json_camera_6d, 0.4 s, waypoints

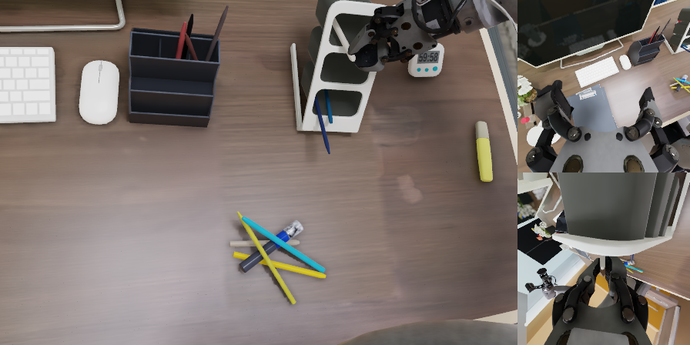R 142 -177 745, -79 25 56, 60 51 62, 8. L -375 -53 394, 6 -58 81, 94 32 16, 121. Camera 802, 22 -29 -93
{"right": {"position": [0.142, -0.177, 0.745], "rotation": [0.132, -0.820, 0.558, 0.597, 0.515, 0.616], "gripper": 0.008}, "left": {"position": [-0.375, -0.053, 0.394], "rotation": [0.349, -0.750, -0.562, 0.935, 0.318, 0.157], "gripper": 0.121}}

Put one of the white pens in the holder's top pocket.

{"right": {"position": [0.142, -0.176, 0.748], "rotation": [0.128, -0.819, 0.559, 0.599, 0.513, 0.614], "gripper": 0.000}, "left": {"position": [-0.375, -0.053, 0.394], "rotation": [0.349, -0.750, -0.562, 0.935, 0.318, 0.157], "gripper": 0.121}}
